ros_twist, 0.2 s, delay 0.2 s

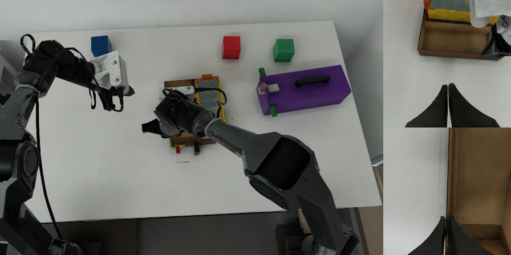R 313 52 36, 14 9 -99, 10 -99 -7, 2. L 395 151 126, 7 -60 -80, -99 -15 2, 0. Camera 0 -1 853, 37 -1 -93, -3 -100 0

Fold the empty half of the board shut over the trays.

right_twist: {linear: {x: 0.003, y: -0.016, z: 0.048}, angular: {x: 0.67, y: 0.07, z: -0.02}}
right_gripper: {position: 0.000}
left_twist: {linear: {x: -0.003, y: -0.086, z: -0.040}, angular: {x: 0.00, y: 0.00, z: 0.00}}
left_gripper: {position: 0.000}
